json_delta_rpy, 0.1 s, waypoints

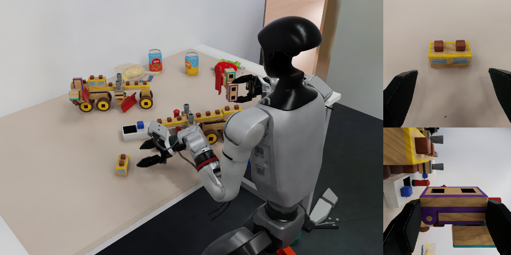R 297 -125 139, 28 96 0, 0 0 100, 63. L 300 254 51, 59 69 -41, 76 -65 1, 78. Camera -525 738 754, 65 -54 -54, -64 -77 -1

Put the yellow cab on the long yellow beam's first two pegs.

{"right": {"position": {"x": 0.1, "y": -1.9, "z": 0.4}, "rotation": {"roll": 0.8, "pitch": -0.1, "yaw": -0.2}, "grip": 0.60}, "left": {"position": {"x": 4.8, "y": 8.8, "z": -5.8}, "rotation": {"roll": 0.4, "pitch": 0.7, "yaw": 0.9}}}
